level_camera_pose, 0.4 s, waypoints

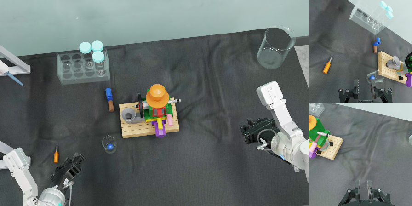R 240 909 385, -33 70 63, 88 0 47, 16. L -217 975 310, 13 56 82, 81 -54 24, 25. Camera 1083, 0 90 44, 100 0 0
R560727346467570563588500547016 L446744327513556582581446524025

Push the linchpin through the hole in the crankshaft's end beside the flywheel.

R560727346467570563588500547015 L432756322502551586598483508025
